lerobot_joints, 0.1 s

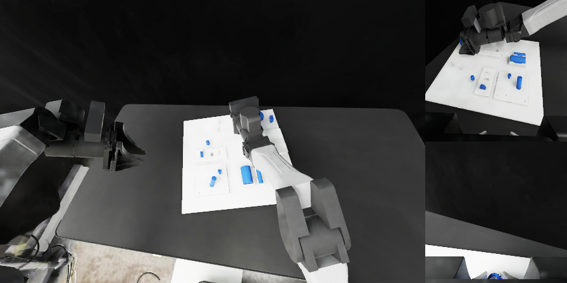R joints 20 153 117 18 0 0, 665 -9 18, 90 32 -30, 34 -94 0, 19. L joints 16 108 100 -75 56 80, 389 243 177, 30 -78 -56, -93 -37 2, 31. Camera 188 -39 598, 53 17 -83, 13 -98 -12
{"right_j1.pos": 19.7, "right_j2.pos": 152.6, "right_j3.pos": 117.0, "right_j4.pos": 18.2, "right_j5.pos": 0.0, "right_j6.pos": 0.4, "right_grip.pos": 25, "left_j1.pos": 16.4, "left_j2.pos": 108.0, "left_j3.pos": 100.4, "left_j4.pos": -75.2, "left_j5.pos": 56.0, "left_j6.pos": 80.2, "left_grip.pos": 42}

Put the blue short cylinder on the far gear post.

{"right_j1.pos": 19.8, "right_j2.pos": 154.1, "right_j3.pos": 116.5, "right_j4.pos": 18.6, "right_j5.pos": 0.1, "right_j6.pos": 0.3, "right_grip.pos": 0, "left_j1.pos": 16.4, "left_j2.pos": 108.0, "left_j3.pos": 100.4, "left_j4.pos": -75.2, "left_j5.pos": 56.0, "left_j6.pos": 80.2, "left_grip.pos": 43}
